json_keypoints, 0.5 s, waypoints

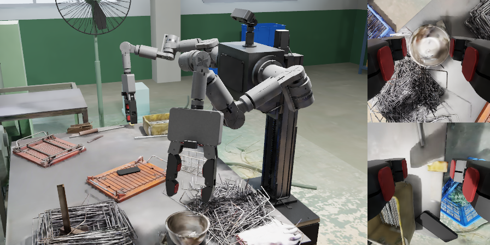R 457 -597 31, 1 23 -97, -1 -97 -23, 106. L 531 589 178, 19 25 -95, 74 -67 -3, 106. Camera 949 1676 859, -32 -88 -34, -94 34 0
{"right": {"points": [456.3, -624.3, 148.0, 457.3, -535.9, 45.3, 456.5, -658.6, 16.9]}, "left": {"points": [507.9, 559.4, 292.1, 577.5, 546.8, 176.5, 484.2, 631.5, 179.8]}}

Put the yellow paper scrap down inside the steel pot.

{"right": {"points": [457.6, -588.1, 148.2, 463.8, -499.8, 45.5, 456.1, -622.3, 17.0]}, "left": {"points": [507.9, 559.5, 292.1, 577.6, 547.0, 176.6, 484.3, 631.6, 179.8]}}
